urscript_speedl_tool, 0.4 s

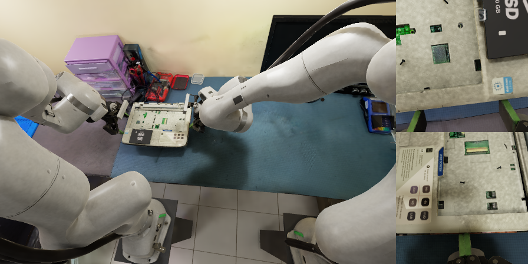R -116 734 413, -62 78 2, 2 0 100, 0. L -449 744 448, 25 97 -1, -12 2 -99, 88. Camera 802, -11 88 46, 99 12 0

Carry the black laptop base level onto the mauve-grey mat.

speedl(in_tool([0.132, -0.016, 0.110, 0.00, 0.03, 0.00]), a=5) # right
rq_move(255) # right
speedl(in_tool([-0.163, 0.040, -0.048, 0.01, 0.01, -0.02]), a=5) # left
rq_move(0) # left
